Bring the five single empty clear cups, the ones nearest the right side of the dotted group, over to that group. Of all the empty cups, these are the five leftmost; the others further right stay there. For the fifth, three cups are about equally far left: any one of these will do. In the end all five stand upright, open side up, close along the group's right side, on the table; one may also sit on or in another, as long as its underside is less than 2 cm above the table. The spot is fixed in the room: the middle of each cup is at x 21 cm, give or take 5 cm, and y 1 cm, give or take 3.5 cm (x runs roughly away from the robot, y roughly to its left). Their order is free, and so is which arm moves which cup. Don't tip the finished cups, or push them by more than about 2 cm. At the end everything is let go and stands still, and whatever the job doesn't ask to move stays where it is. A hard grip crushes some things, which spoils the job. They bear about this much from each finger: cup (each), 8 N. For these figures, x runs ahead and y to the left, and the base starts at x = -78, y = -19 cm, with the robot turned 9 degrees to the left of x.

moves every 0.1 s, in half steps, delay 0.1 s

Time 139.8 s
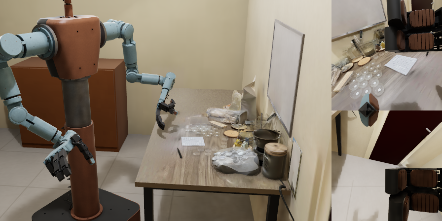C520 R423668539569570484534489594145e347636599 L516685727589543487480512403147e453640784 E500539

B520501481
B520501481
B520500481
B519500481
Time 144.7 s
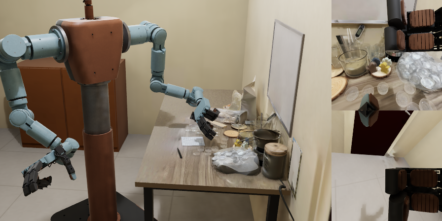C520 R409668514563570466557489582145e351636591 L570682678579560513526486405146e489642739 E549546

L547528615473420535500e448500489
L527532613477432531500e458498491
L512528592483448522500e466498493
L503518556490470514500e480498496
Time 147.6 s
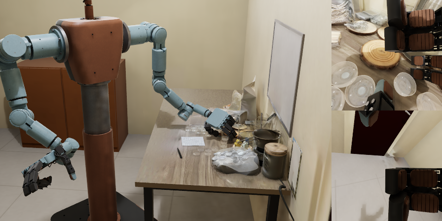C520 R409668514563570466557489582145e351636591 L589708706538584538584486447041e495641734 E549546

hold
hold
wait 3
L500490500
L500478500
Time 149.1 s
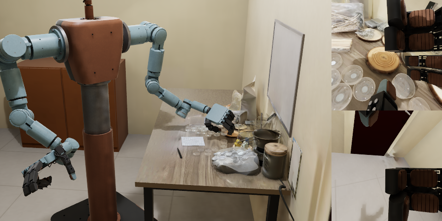C520 R409668514563570466557489582145e351636591 L589700708532583545591485463035e484640726 E549546

L490492504498470502500
L488494504498468502500
L490490504500468500500
L490492502498468500500
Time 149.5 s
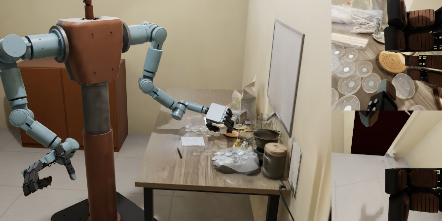C520 R410668514563570466557489582145e351636591 L586699709520583552598486485035e477636715 E549546

L492494500498472500500
L494494498498476500500e491482470
L498496498498488500500e490494494
L498500496
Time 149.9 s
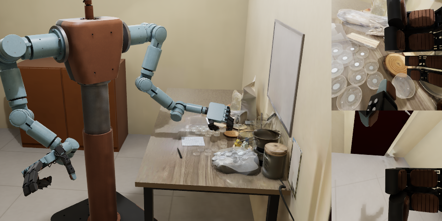C520 R409668514563570466557489582145e351636591 L585697710511584553599485503035e476632706 E549546

hold
hold
hold
L496508506
L492514512500498500500
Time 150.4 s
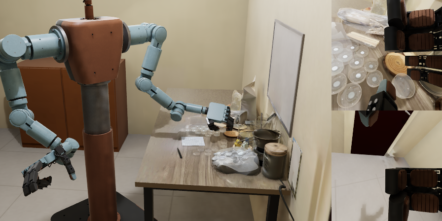C520 R409668514563570466557489582145e351636591 L585698710511584553599486503035e476632706 E549546

L492518512
L492518508e496508520
L496520506e500510520
L500522502
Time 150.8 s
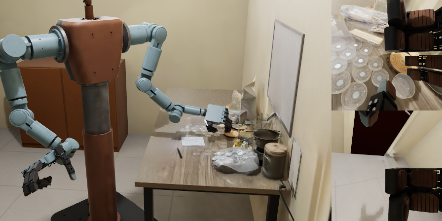C520 R409668514563570466557489582145e351636591 L583701712510584554599485504035e476633708 E549546

L500520500
L500520498
L502514500
L500508500
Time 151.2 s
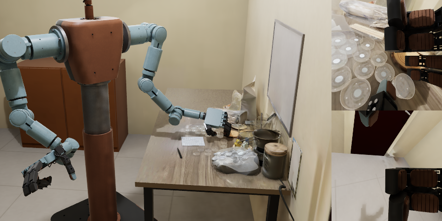C520 R409668514563570466557489582145e351636591 L582707712510584554599486503036e478634709 E549546

L500504500500498500515
L502500498500498500515
L502498498500500500507
hold
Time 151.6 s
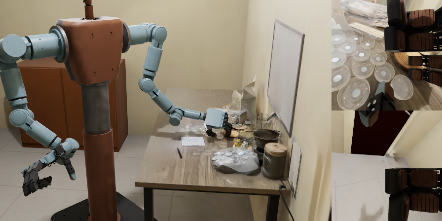C520 R409668514563570466557489582145e351636591 L583707712510584554599486504047e479634709 E549546

hold
hold
L500492500
L500484500
L500480500
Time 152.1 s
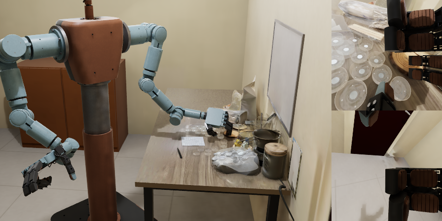C520 R409668514563570466557489582145e351636591 L584705712510584554599485504047e478634709 E549546

L498482500
L500484492500504500505
L500486484500510500505e483508524
L498484480500518500500e479514542
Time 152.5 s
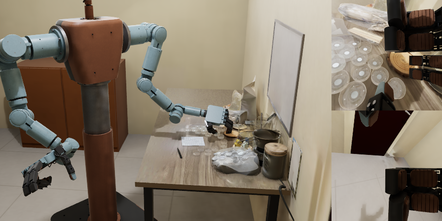C520 R409668514563570466557489582145e351636591 L583702710511584553599485502049e476634710 E549546

L499482474500526500500
L501482476502530500500
L501482478502534500500
L501482478502536498500
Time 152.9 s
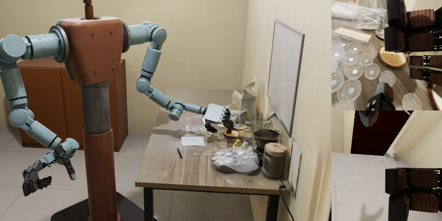C520 R409668514563570466557489582145e351636591 L583698704521585548597486482050e473638722 E549546

L502480480504538498500
L500484482502532500500
L502488488502526498500
L500494494502514498500
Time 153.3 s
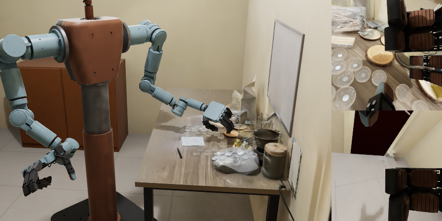C520 R409668514563570466557489582145e351636591 L583694700533585542590486459050e476641737 E549546

hold
hold
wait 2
L504508492
L506516484
